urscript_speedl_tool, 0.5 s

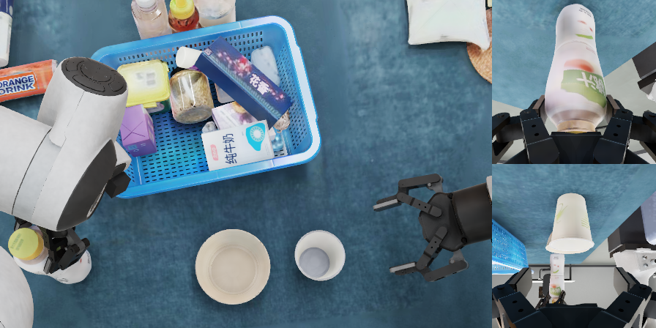R 205 883 159, -85 49 -17, 19 -1 -98, 85. L -289 845 140, -41 82 -41, 69 -2 -72, 57. Camera 1031, 0 96 29, 100 0 0

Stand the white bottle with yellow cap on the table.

speedl(in_tool([0.001, 0.000, -0.001, 0.00, 0.00, 0.01]), a=5) # right
rq_move(0) # right
speedl(in_tool([0.007, 0.000, 0.007, 0.00, -0.01, 0.00]), a=5) # left
rq_move(135) # left
